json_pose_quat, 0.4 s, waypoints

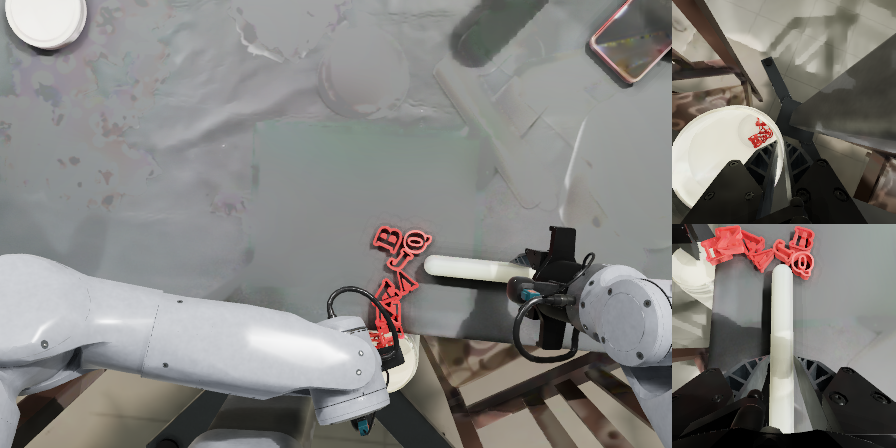R 239 -322 26, 2 32 -95, 100 -5 0, 26. L 84 -117 -43, -30 -5 -95, -34 94 6, 5. Camera 366 -124 819, -9 4 -99, 4 -100 -5
{"right": {"position": [0.239, -0.322, 0.026], "rotation": [0.111, -0.715, -0.680, -0.117], "gripper": 0.026}, "left": {"position": [0.084, -0.117, -0.043], "rotation": [0.155, 0.177, -0.972, 0.000], "gripper": 0.005}}

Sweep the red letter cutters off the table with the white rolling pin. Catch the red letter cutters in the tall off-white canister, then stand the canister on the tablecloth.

{"right": {"position": [0.250, -0.291, 0.025], "rotation": [0.116, -0.715, -0.680, -0.116], "gripper": 0.000}, "left": {"gripper": 0.000}}
